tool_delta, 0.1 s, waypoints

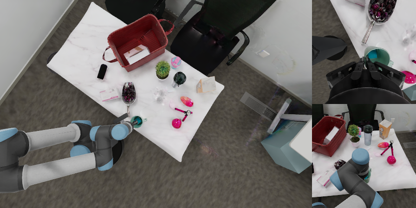R -164 1021 -99, 4 100 3, 86 -5 50, 5. Camera 1154, 1 100 4, 100 -1 0

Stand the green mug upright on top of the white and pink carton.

R501504436499499500495
